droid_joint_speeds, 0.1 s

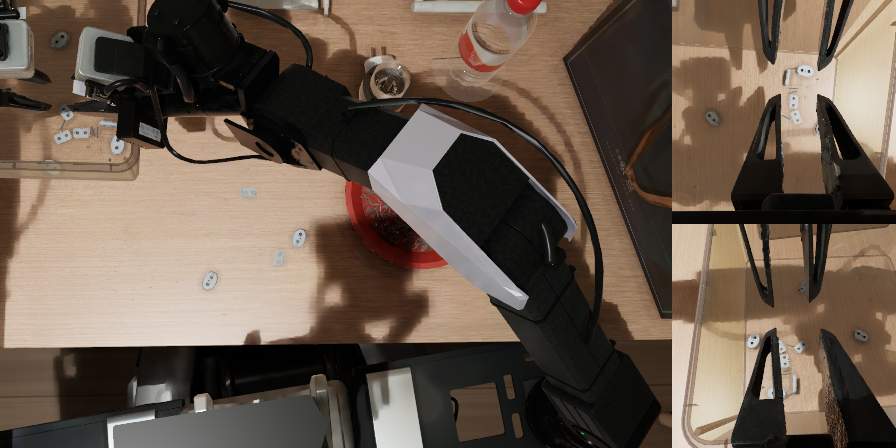R joints 45 133 -97 -9 28 -22, 375 138 158, 18 88 -44, 98 -20 0, 23. L joints -10 122 -106 60 -33 82, 378 178 167, -3 -58 -82, -100 6 0, 21. Camera 149 -19 850, 10 -9 -99, -14 -99 8

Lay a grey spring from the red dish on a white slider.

[0.04, -0.28, 0.03, 0.57, -0.44, 0.04, 0.79, -0.02, -0.48, 0.78, -0.53, 0.17, -0.49, 0.80]
